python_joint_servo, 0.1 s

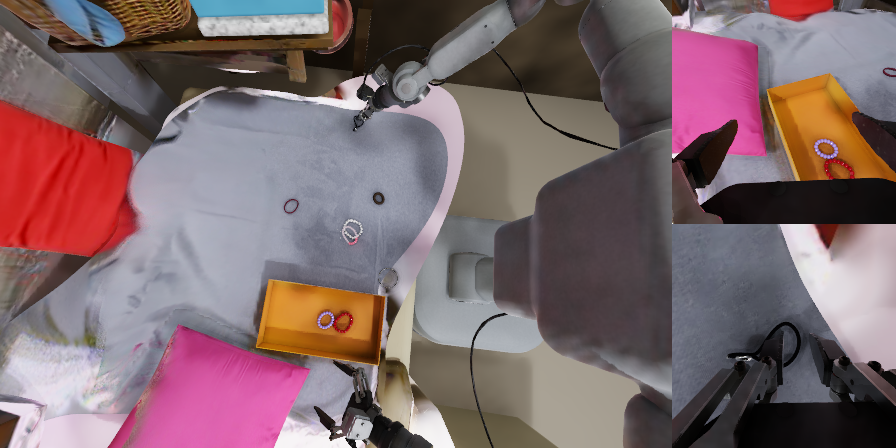R joints -19 13 -58 88 116 -8 28, 422 -533 12, 38 -19 -90, -45 -89 0, 28. L joints 102 -47 -54 -126 -45 34 9, 416 320 238, 77 -24 -59, -27 -96 3, 100. Camera 421 86 915, 3 -21 -98, -99 -15 0
right.servo_j([-0.339, 0.221, -1.013, 1.530, 2.029, -0.135, 0.481])
right.gripper.move(0.028)
left.servo_j([1.782, -0.817, -0.943, -2.204, -0.781, 0.598, 0.159])
left.gripper.move(0.100)

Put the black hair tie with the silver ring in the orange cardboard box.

right.servo_j([-0.342, 0.226, -1.015, 1.522, 2.029, -0.138, 0.478])
right.gripper.move(0.023)
